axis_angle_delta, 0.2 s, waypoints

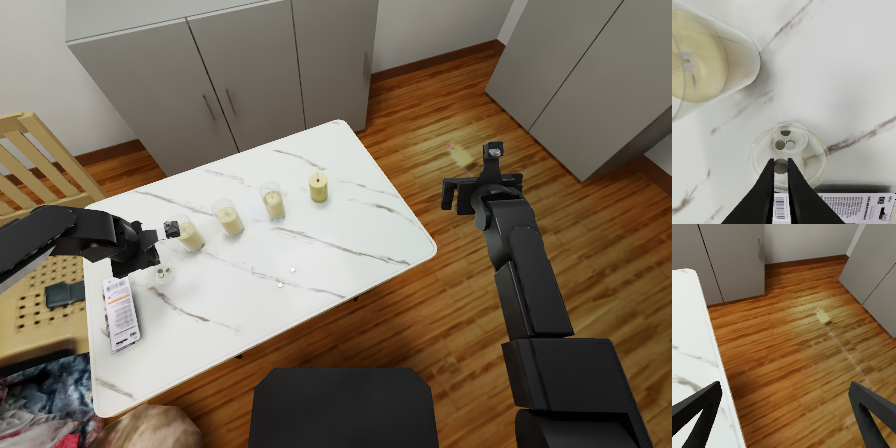R 613 -264 177, 85 -7 -53, 0 -99 12, 99. L 478 426 72, 13 -4 -99, -91 -41 -11, 10. Base. Camera 217 23 686, 50 0 -87, 0 -100 0

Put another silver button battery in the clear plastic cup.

right position: 0.0 0.0 0.0
left rotation: -0.30 0.40 0.87 0.2; gripper: 0.3
base: 0.0 0.0 0.0
